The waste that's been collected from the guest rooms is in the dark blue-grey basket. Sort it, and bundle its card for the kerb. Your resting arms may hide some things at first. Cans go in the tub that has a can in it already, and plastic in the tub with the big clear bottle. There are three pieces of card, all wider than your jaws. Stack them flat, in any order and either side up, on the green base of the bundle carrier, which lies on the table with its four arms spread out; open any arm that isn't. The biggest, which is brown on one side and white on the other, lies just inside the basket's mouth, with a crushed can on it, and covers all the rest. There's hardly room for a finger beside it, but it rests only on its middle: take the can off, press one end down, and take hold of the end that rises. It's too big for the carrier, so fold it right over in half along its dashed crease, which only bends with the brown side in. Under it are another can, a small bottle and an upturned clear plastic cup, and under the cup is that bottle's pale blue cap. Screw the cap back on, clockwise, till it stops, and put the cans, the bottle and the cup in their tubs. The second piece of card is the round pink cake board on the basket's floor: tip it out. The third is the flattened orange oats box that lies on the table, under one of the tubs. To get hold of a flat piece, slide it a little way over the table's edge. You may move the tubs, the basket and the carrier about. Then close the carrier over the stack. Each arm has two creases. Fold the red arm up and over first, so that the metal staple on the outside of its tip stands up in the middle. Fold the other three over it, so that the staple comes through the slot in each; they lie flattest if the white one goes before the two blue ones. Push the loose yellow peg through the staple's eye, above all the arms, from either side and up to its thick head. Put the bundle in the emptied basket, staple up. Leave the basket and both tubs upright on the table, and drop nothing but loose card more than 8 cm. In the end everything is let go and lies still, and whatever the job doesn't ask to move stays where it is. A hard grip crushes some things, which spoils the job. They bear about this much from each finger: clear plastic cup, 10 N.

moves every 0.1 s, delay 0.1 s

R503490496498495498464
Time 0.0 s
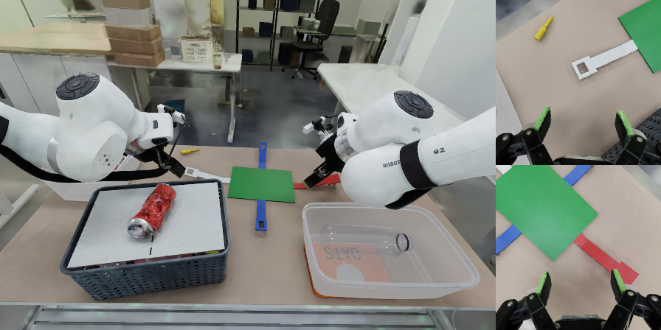C538 R556618390481587545573482566084e609505272 L452616391521587545584508446084e404506269

R507481491495490495464
R511470487493487494467
R511468485492485493478
R513476483492485493488
R514480482492485493500
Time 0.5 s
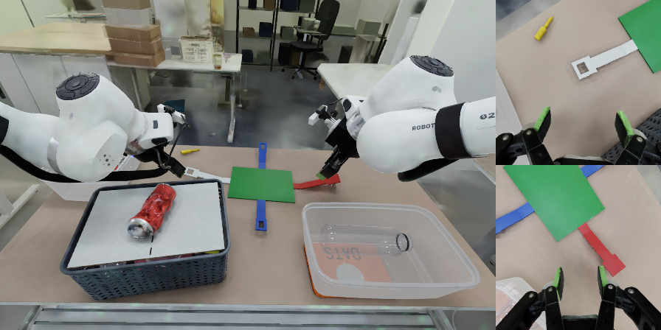C538 R561607385482593532554482582049e617506263 L452616391521587545584508446084e404506269

R517489479492485493500
R519494476492485492500
R521500475493485492500
R522503475493486493500
R520505476493487494500
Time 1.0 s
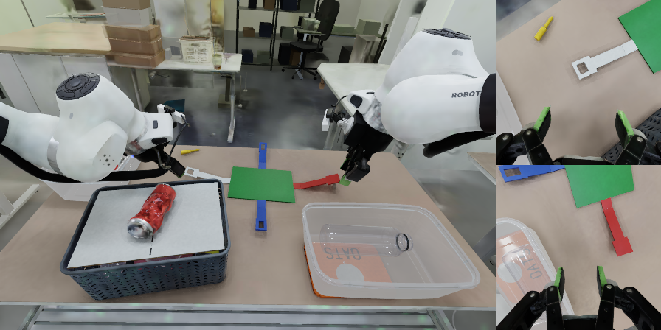C538 R570604373489598514527489596048e622507257 L452616391521587545584508446084e404506269

R517504480495489495500
R512503484496492496500
R508502491498496498500
R506501493498496498500
R507501492498495498500
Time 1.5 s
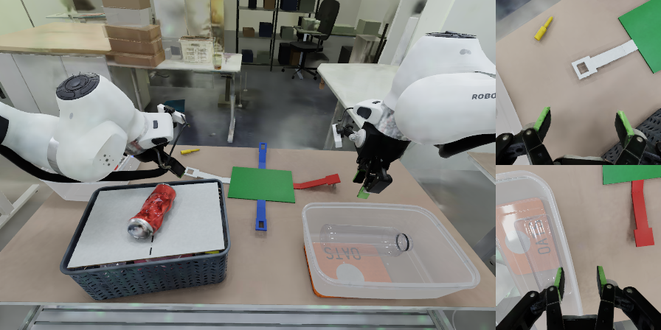C538 R577606364495600505511496599048e625509254 L452616391521587545584508446084e404506269

R507501491498496498500
R506501493499497498500
R505501493499497498500
R505501494499497498500
R506500494499497499500
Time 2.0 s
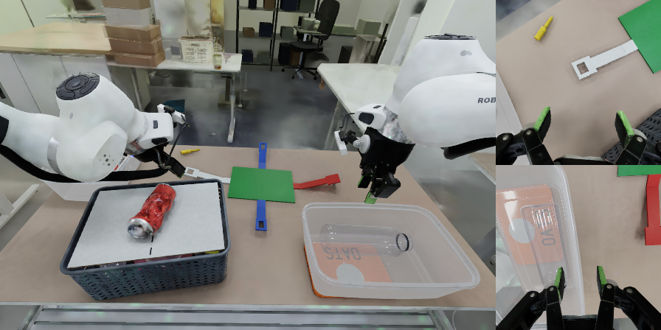C538 R580606361499600502504498600048e626509253 L452616391521587545584508446084e404506269

R505501494498497499500
R503500497
hold
hold
hold
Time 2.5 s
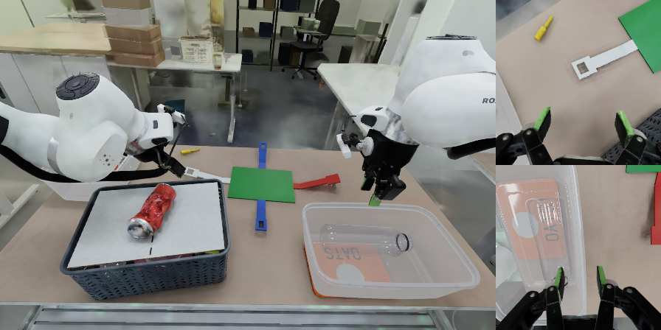C538 R581606359500600500500500600048e626509252 L452616391521587545584508446084e404506269

hold
R500509500
R500517500500499500500
R499522501
R499518501
R500513501
R500508501
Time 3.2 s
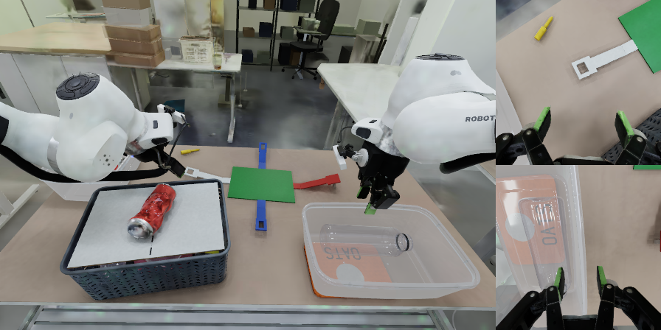C538 R581614359500600500500500600048e625509255 L452616391521587545584508446084e404506269

R500507501
R500507500
R500508500
R500508501
R500508501
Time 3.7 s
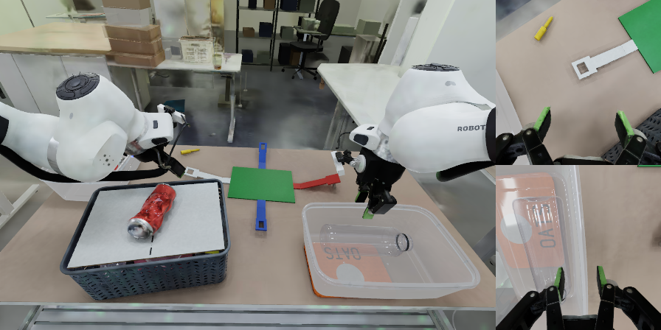C538 R581618359500600500500500600048e625508256 L452616391521587545584508446084e404506269

R500508501
R500505500
hold
hold
hold
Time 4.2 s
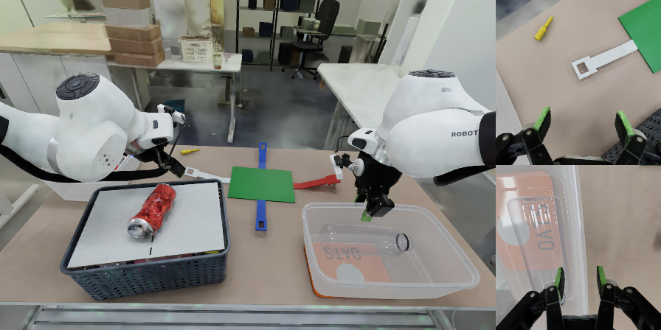C538 R581620359500600500500500600048e624508257 L452616391521587545584508446084e404506269

R500500500501499500460
R500500500501499500460
R500500500500500500460
R500500500500500500465
R500500500500500500475
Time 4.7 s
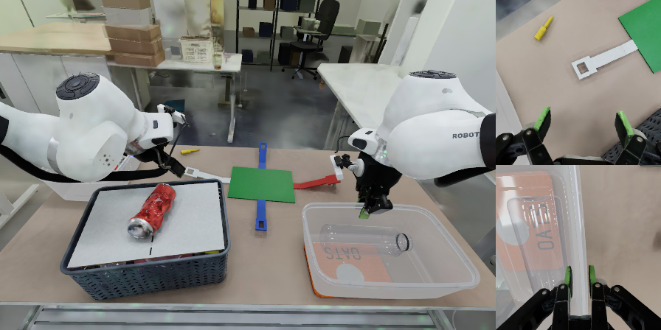C538 R581620359500600500499500600020e624508257 L452616391521587545584508446084e404506269

R500500500500500500485
R500500500500500500489
R500500500500500500489
R501490501499500500489
R502480502498500500490
R503466504496500500490
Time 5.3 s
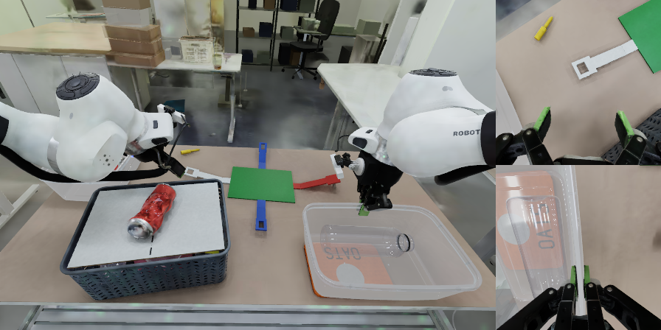C538 R582618359500600499499501600010e624508257 L452616391521587545584508446084e404506269

R504462504495500500490
R502476502497500500490
R500493501
R499504498
hold
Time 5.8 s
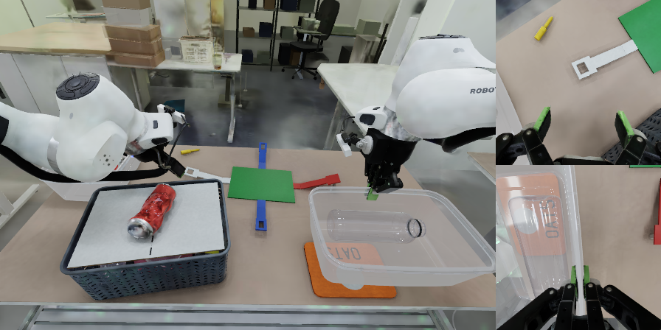C538 R583608361500600495499505600010e625508256 L452616391521587545584508446084e404506269

R499497501
R500498500
hold
hold
hold
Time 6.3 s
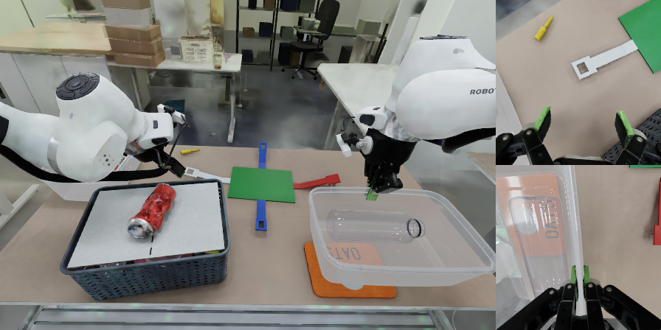C538 R583607361500600495499505600010e625508256 L452616391521587545584508446084e404506269

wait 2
R510498508499504500491
R521497515499508500491
R529496522499509500491
R528497521500509500491
R527497520500509500491
R528497520499509499491
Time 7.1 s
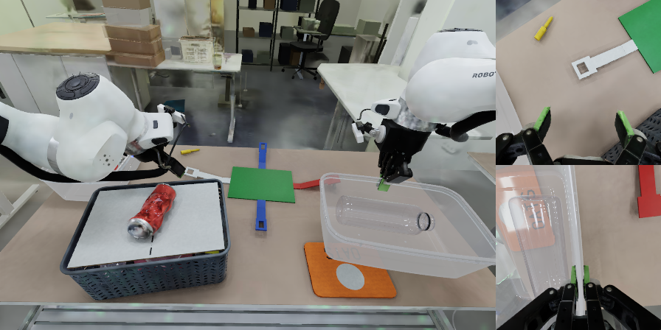C538 R594605369498600495515506599010e623507260 L452616391521587545584508446084e404506269

R528497521499510499491 L500499500
R527497521499510500491
R528497521500509500491 L500490495498498500500
R528497520499509500491 L501480490495496501500
R526497521499510500491 L501472487494495502500
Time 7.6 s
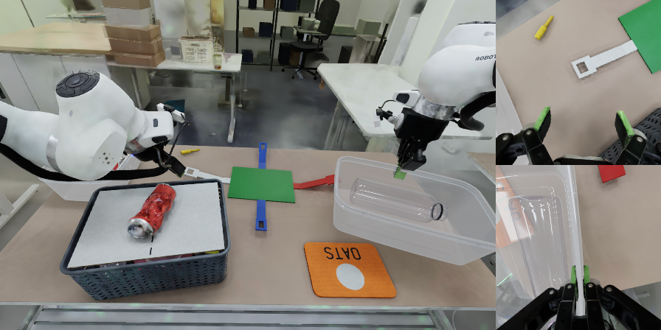C538 R609603379498600494533506594010e620506267 L453614390521588544585506447084e403506267

R526498521499511500491 L500472488494495502500
R527499522499512500491 L500476489494495502500
R526499521499512500491 L500475488494495502500
R526500523500513500491 L501475486494494502500
R526500523500514500491 L500476485494494502500
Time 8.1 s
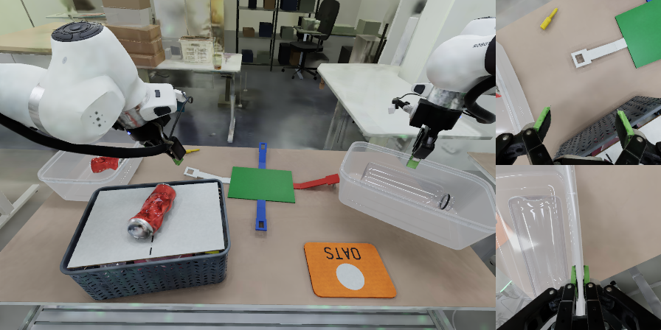C538 R623602390496600494553507584010e618505278 L453600384515592535589503455084e401508256

R526502523499516500491 L501480483494495502500
R525503524499517500491 L501482481493495502500
R523504524500517500491 L502487478493494501500
R523504524500518500491 L503488478494494501500
R523505524500518500490 L502493477494495501500
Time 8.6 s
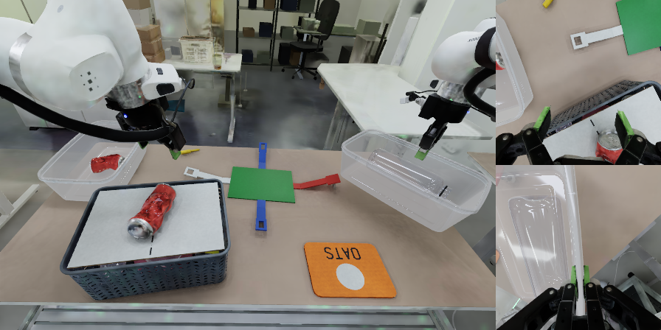C538 R636603402494600495577508563010e615507291 L454591374509596525593501464084e400510249

R522506524500518500491 L502495476494495501500
R520506522500518500491 L503498477495495501500
R520505522500518500491 L504500476495496501500
R520506522500519500491 L503502476495496501500
R520506522499519500490 L502502477495496501500
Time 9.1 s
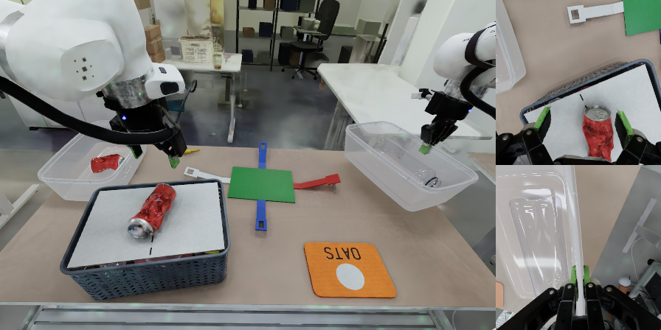C538 R647606413492600498594508533010e614510304 L455589362505599516596500472084e400511244

R520508521499518500491 L503502477496496501500
R520508522500517499491 L503503477496496501500
R516516517500513498491 L502503477496496501500
R510520511500508498491 L502503478496496501500
R505516505500504499491 L502501486497498500500
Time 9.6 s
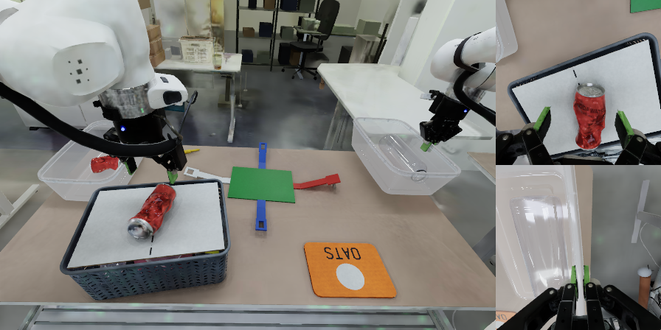C538 R655611423493600499600507504010e614516315 L457591350502600508598500479084e398513240

R504511502 L502501488498498500500
R502509500501501499491 L501502487497497500500
R502512500 L502501485497498501500
R501510501 L501500491
R502507501 L501501493499498500500
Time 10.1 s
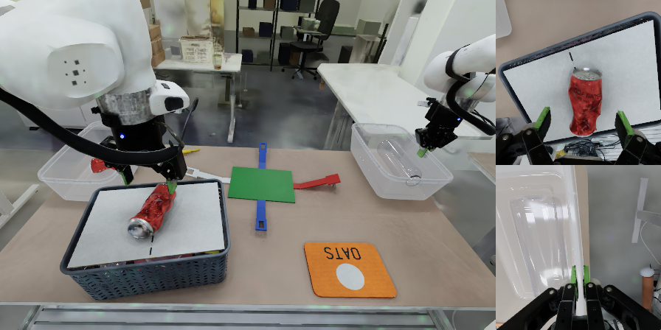C538 R656617423495600500600505501010e613517318 L457591343500600503599500483084e398514238

R502507501500500499491 L501501493
R502509501 L501501491498499500500
R502509501 L501500491
R502508501500500498491 L501501492498498500500
R502506500 L501500494
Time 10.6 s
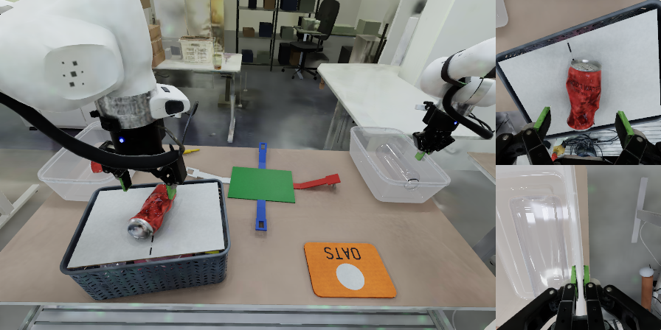C538 R656620423495600499600505501010e613518319 L458592340500600500599500485084e397515237

R502505500 L501501497
R503503500
R503502500
R503502500
R503502500
R503502500
R502502500
R501502500
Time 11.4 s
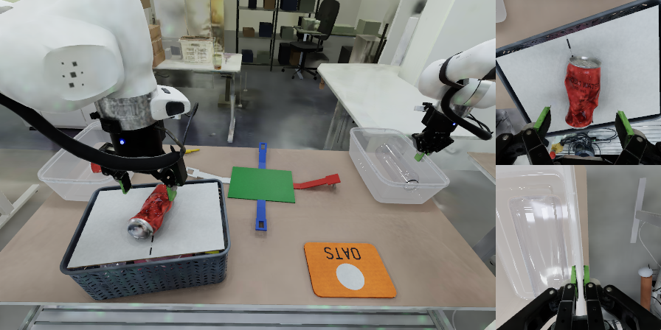C538 R656621424496600499600504501010e613518319 L458592339500600500599500486084e397515236

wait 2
L499508501500503500500
L497516502500505500500
L497521503500504500500
L499517503
L500513502500502500500
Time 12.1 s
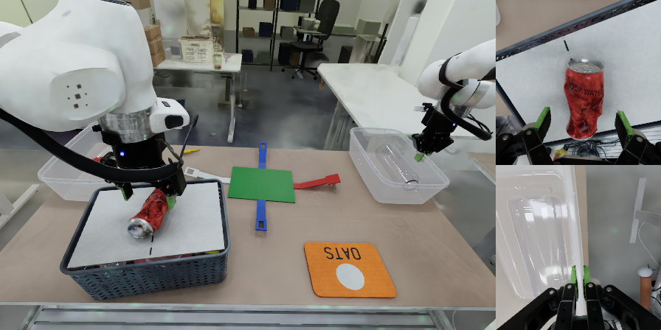C538 R656621424497600499600503501010e613518319 L457598339500600500598500482084e397515237

L500507501
L499507501
L500506501
L500508501
L501508501
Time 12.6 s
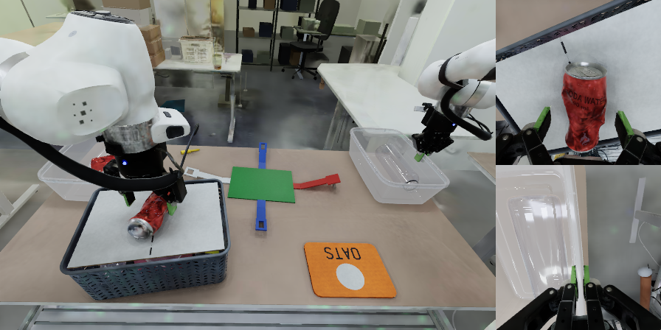C538 R656622424497600499600503501010e613518319 L457603339500600500598500480084e397514238

L501507501
L501508501
L501505501
L501502500
hold
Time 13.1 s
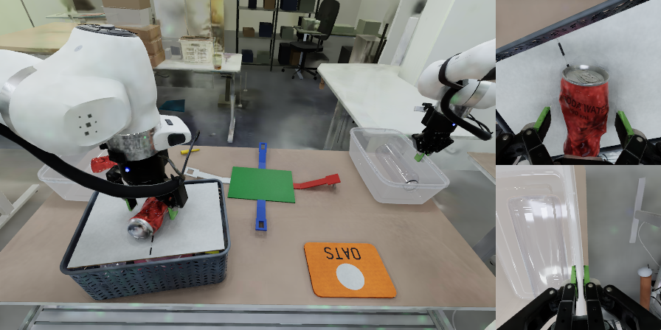C538 R656622424497600499600503501010e613518319 L457606339500600500598500480084e397514238

hold
L500499501500500501460
L500499501500500501460
L499500500500500501460
L499500501500500500460
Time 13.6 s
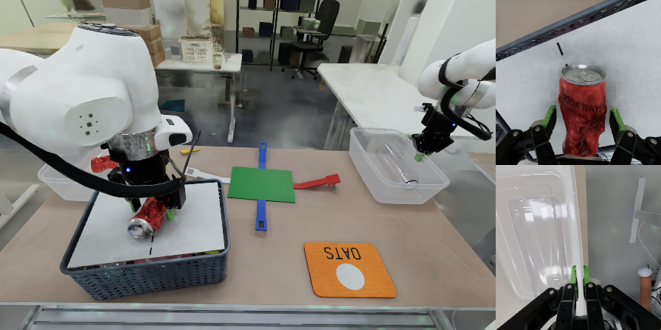C538 R656622424497600499600503501010e613518319 L457606339500600500598500480066e397514238

L499500501500500500460
L499501500500500500460
L499502499500500500460
L499502499500500500460
L499502499500500500460
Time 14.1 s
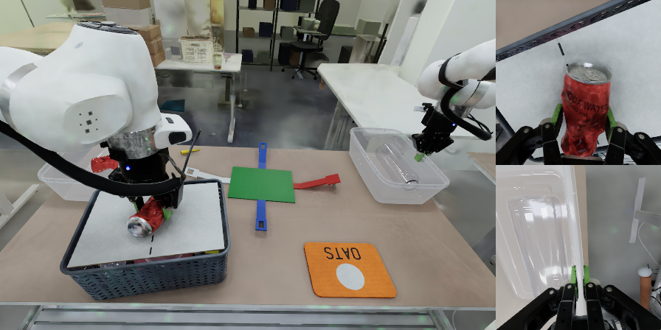C538 R656622424497600499600503501010e613518319 L457605339500600500598500480054e397514238

L499502499
R500500500500500500540 L499489499
R500500500500500500540 L499475499
R500500500500500500540 L494465506500503501490
R499497500501500501529 L488467513500505501460
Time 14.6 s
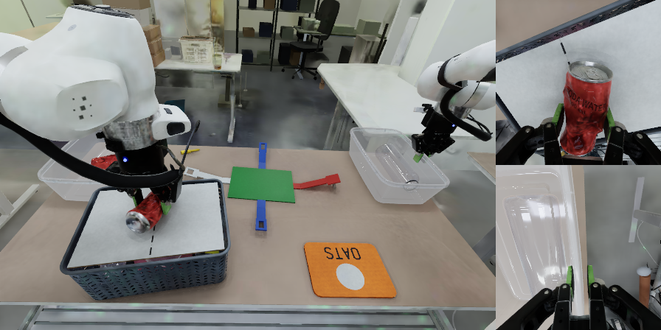C538 R657622423498600499600502501025e613518319 L457598340500600501598500480051e397514238

R498496500501500501520 L483484521500507501460
R499498499500500501510 L482497524501510501460
R499485499 L482504525501510501460
R500470500 L481502525501509501490
R500474500 L488500515501505501490
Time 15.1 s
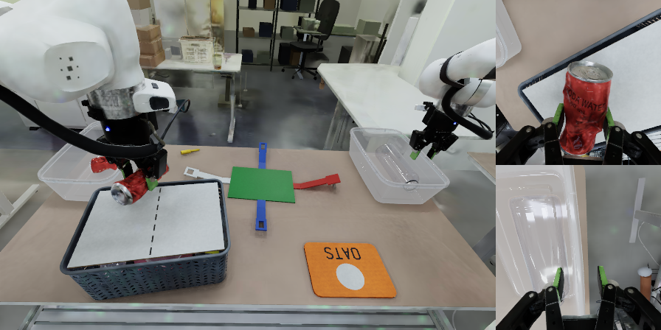C538 R656618424497600500600503501050e613517318 L448593351499600502594502465051e397513242

R496477497498502500500 L492500512501505501490
R492478496497504499500 L490500514501507501490
R490467497497504499500 L487501518501506500490
R483473492495508500500 L484501522501507500490
R477486488492512500500 L483501523501509501490
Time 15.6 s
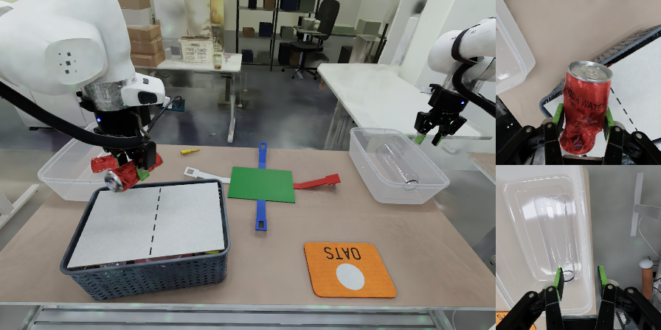C538 R652604422496600496600504494050e613515314 L442593359498600503589503455051e398511246

R470493488491513500500 L481501525501510502490
R470491489491513499500 L481501526501510501490
R472492488491514500500 L482501525501509501490
R471493488491514500500 L480501525501509501490
R470494489491514500500 L481501526501510501490
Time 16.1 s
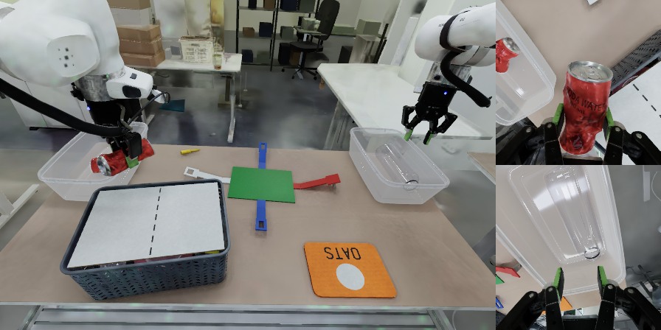C538 R637599416493598481595501469050e610515314 L432594372497600506580506440051e398509254

R470493489491514500500 L482501526502510501490
R470493490491514500500 L481501526502510501490
R470493489491514500500 L481502525501510501490
R470493489491514500500 L481502525501509501490
R470493489491514500500 L481501526501509501490
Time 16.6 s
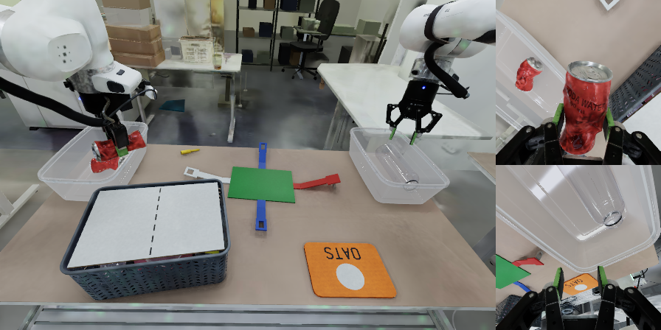C538 R620596409486594468584494445050e607516316 L422595385497600509568509427051e399507263

R470493490491514501500 L482500525501510501490
R469494490491513501500 L481501526501510501490
R469494489491514500500 L481501526501510501490
R469493489491514500500 L482501525501510501490
R469492489491514500500 L482501525502509501490
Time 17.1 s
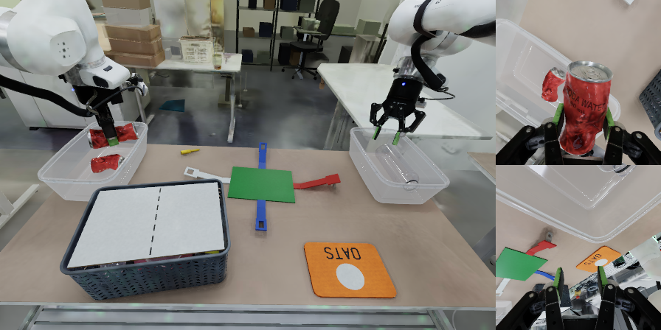C538 R603593403475587457567483427050e605516317 L412596398496599511553511416050e400506273

R470492489491514500500 L482501525502509500490
R469493489491514501500 L482502525501510500490
R468494488491514501500 L482501526501510501490
R469495487491514500500 L483501526501510501490
R468494487491514500500 L483501526501509500490
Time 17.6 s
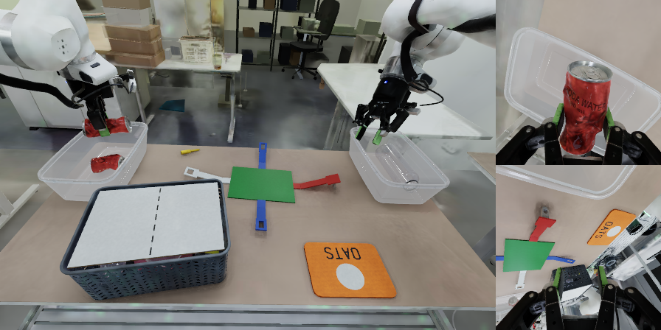C538 R587590397463579451546470417050e604516315 L402596411496599514537515408050e401507283

R468495488492514500500 L481500526501509500490
R470496488492514501500 L482501526501510501490
R469497488492514501500 L483501525501510501490
R468497488491515500500 L482501526501510500490
R468497488491515500500 L483505524501510500490
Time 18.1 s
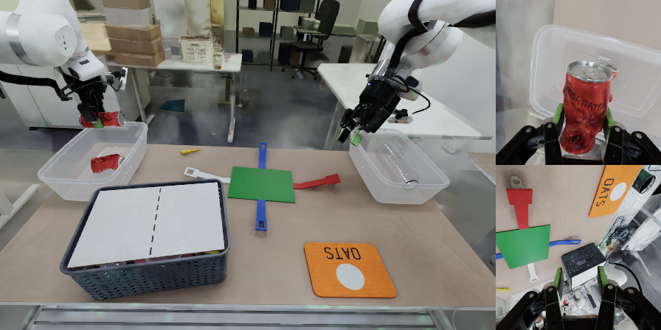C538 R570588391449570450523455414050e603513310 L392597424497599516519517403050e403509294

R468497488491514501500 L485510522501511500490
R468498488492514500500 L492517513502510501490
R468499489492514500500 L498520505502508500490
R467499488492514500500 L502512499501504500490
R469499488491515501500 L501502500
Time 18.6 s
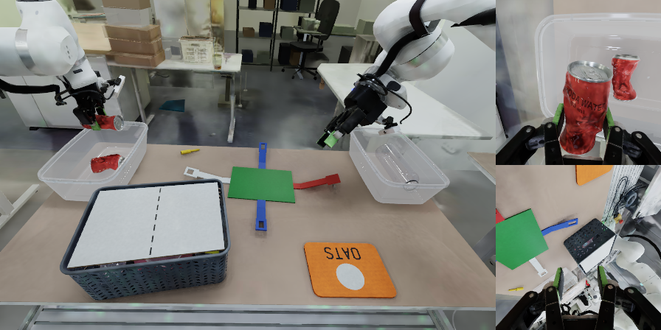C538 R553587385437562454501441419050e604510303 L387605431499598519503519402050e404512302

R469500488491515500500 L500497501
R468499488492514500500
R468499488492514500500
R468499488491514500500
R469500488491514501500
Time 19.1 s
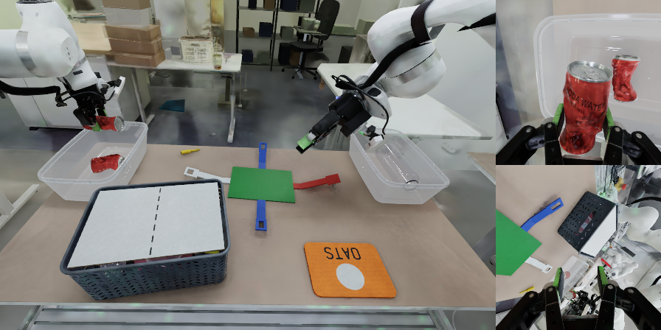C538 R536587379425554462481428433050e607507294 L387605431500598519503519402050e404512302

R468499489492515501500
R468500489492515500500
R468499488492514500500
R468499488492514500500
R469500489491515500500
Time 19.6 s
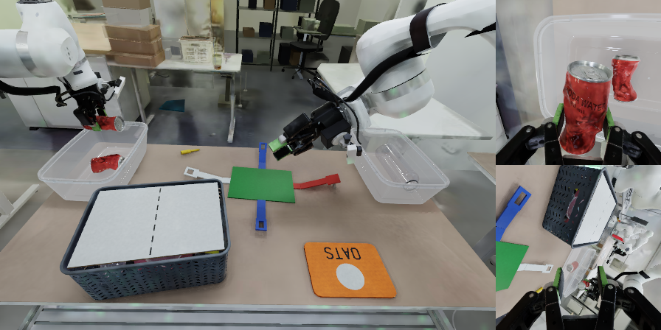C538 R519587373416549475467418453050e609505286 L387605431499598519503519402050e404512302

R469499488491514500500
R469499489492514500500
R482500494496508500500
R485499494496507500500
R485498495494509501500
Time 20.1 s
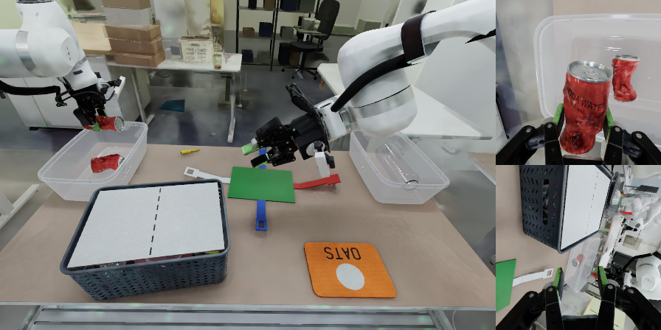C538 R505587368412546487458413473050e610505280 L387605431499598519503519402050e404512302

R480500492496509500500
R488500493498505500500
R493498498498504500500
R493498499497505500500
R489499496497505500500
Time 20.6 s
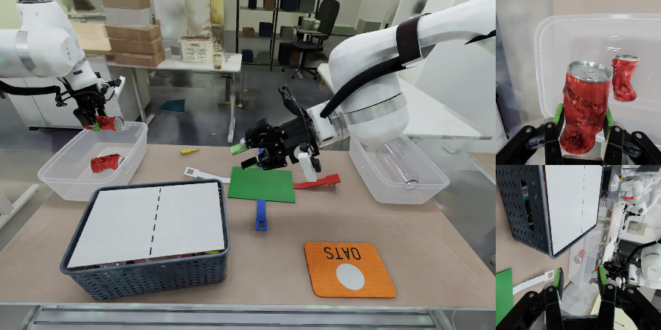C538 R498587366411545494456411484050e610505278 L387605431499598519503519402050e404512302

R491499496498504500500
R495499498498503500500
R494499497498503500500
R493499496499503500500
R493499497499503500500
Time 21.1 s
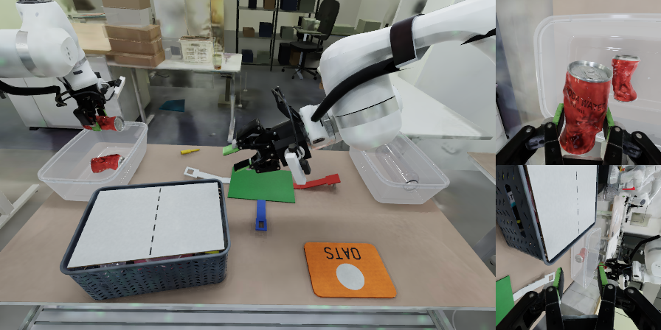C538 R494587364411545498455411491050e610505278 L387605431499598519503519402050e404512302

R497499499
hold
hold
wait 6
L508508501500501500490
L517517501500503500490
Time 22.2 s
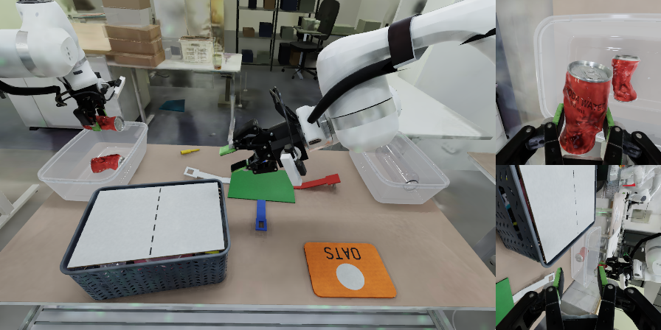C538 R493587364411545499455411492050e609505277 L387605431499598519502519402050e404512303

L515527504500503500490
L507531506
L500532508
L501531508
L500528508
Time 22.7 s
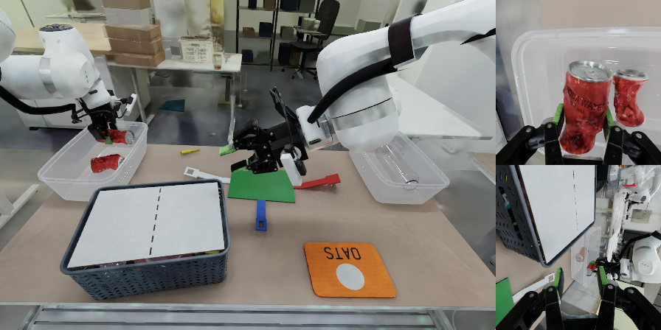C538 R493587364411545499455411492050e609505277 L392619433500598518500518402050e406514308

L500524506
L500518505
L501510503
L500508503
L500509503
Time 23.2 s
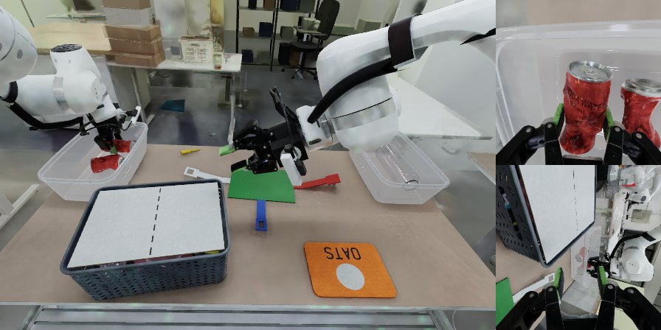C538 R493587364411545499455411492050e609505277 L392629435500598519500519402050e408517314

L500511504
L500510504
L500507503
L500507503
L500508503
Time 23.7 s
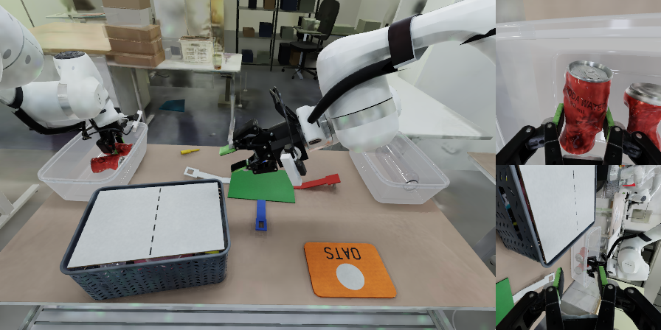C538 R493587364411545499455411492050e609505277 L392633435500598519500519402050e408519316

L501507504
L500504503
L500501502
hold
hold
L500501501500501500523
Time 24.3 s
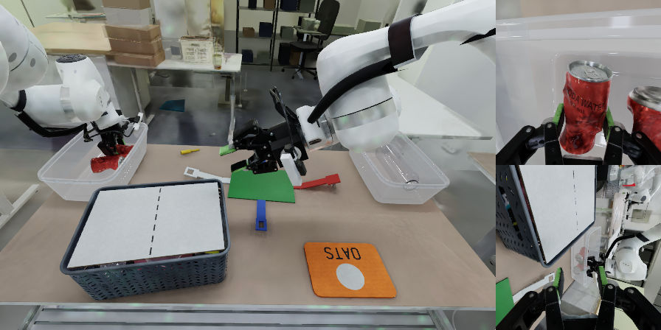C538 R493587364411545499455411492050e609505277 L392635436500598519500519402050e408520317

L500501501500501500523
L500501501500500500523
L500500501500500500516
L500499500500500500507
hold
